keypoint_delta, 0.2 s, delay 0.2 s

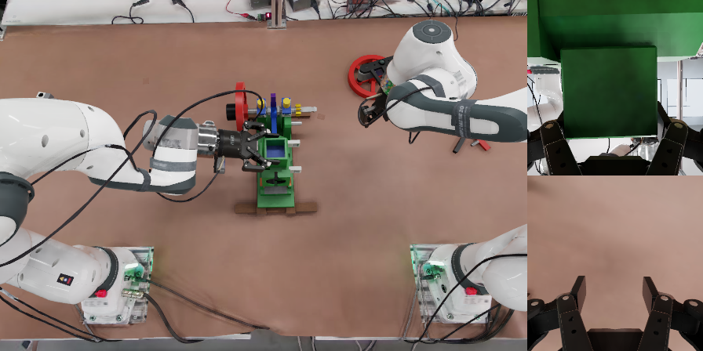R 310 839 459, 0 100 -1, 94 0 34, 60. L 18 822 366, 95 32 3, -2 -3 100, 75. Camera 1042, -3 94 33, 100 3 0

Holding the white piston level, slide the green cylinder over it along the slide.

R500500500504500501496500498 L499502499500503511501501487
